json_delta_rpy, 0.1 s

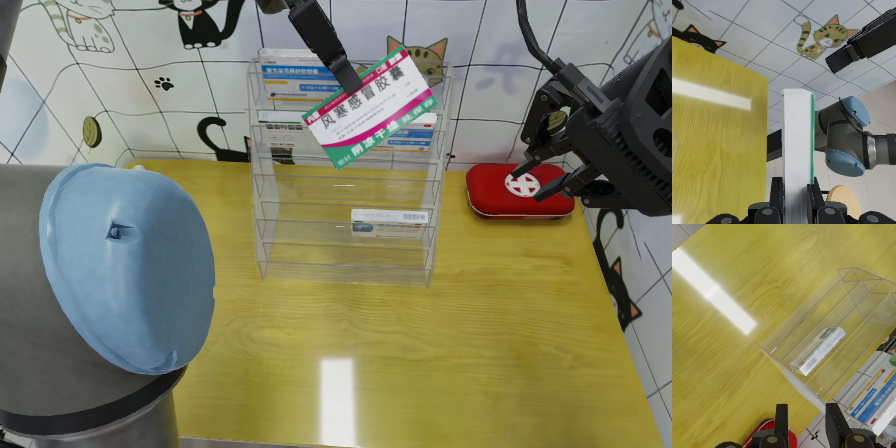R 397 -185 420, 33 29 -90, 57 69 44, 28. L 516 3 448, -53 -58 -62, -77 3 63, 17. Camera 77 -5 747, 62 4 -79, 4 -100 -2

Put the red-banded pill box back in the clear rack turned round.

{"right": {"position": {"x": -1.2, "y": -7.7, "z": -3.7}, "rotation": {"roll": -1.7, "pitch": 1.3, "yaw": -0.1}}, "left": {"position": {"x": 21.1, "y": -9.9, "z": 2.6}, "rotation": {"roll": 6.0, "pitch": -8.5, "yaw": -2.1}, "grip": 0.19}}
